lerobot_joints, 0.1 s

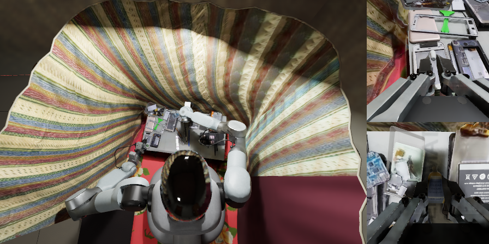R joints 2 75 -61 68 133 -18 65, 542 -30 27, 23 -5 -97, -14 -99 1, 20. L joints 82 -27 6 -97 -49 -21 -13, 367 313 35, 83 -25 -51, -28 -96 0, 9. Camera 65 4 1335, 32 0 -95, -2 -100 -1
{"right_j1.pos": 2.2, "right_j2.pos": 74.7, "right_j3.pos": -61.2, "right_j4.pos": 68.4, "right_j5.pos": 133.3, "right_j6.pos": -18.4, "right_j7.pos": 65.3, "right_grip.pos": 22, "left_j1.pos": 82.4, "left_j2.pos": -26.7, "left_j3.pos": 6.3, "left_j4.pos": -97.1, "left_j5.pos": -49.3, "left_j6.pos": -21.2, "left_j7.pos": -12.7, "left_grip.pos": 10}

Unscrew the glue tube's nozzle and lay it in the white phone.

{"right_j1.pos": 1.7, "right_j2.pos": 75.1, "right_j3.pos": -61.6, "right_j4.pos": 67.4, "right_j5.pos": 132.7, "right_j6.pos": -18.3, "right_j7.pos": 64.4, "right_grip.pos": 5, "left_j1.pos": 82.0, "left_j2.pos": -27.3, "left_j3.pos": 6.6, "left_j4.pos": -96.3, "left_j5.pos": -48.9, "left_j6.pos": -21.3, "left_j7.pos": -12.2, "left_grip.pos": 0}
